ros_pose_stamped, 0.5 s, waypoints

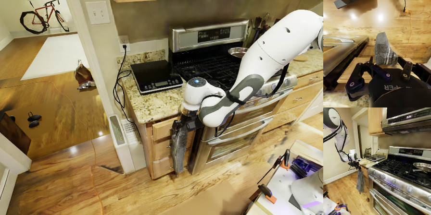R 570 137 -95, 13 -3 -99, 30 96 1, 88. Camera 213 589 561, 59 -48 -65, -64 -77 -2
pose: {position: {x: 0.5695, y: 0.1371, z: -0.0950}, orientation: {x: 0.150, y: 0.986, z: -0.006, w: 0.067}}
gripper: {position: 0.0884}

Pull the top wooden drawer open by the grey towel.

pose: {position: {x: 0.5854, y: 0.1324, z: -0.1393}, orientation: {x: 0.150, y: 0.986, z: -0.008, w: 0.069}}
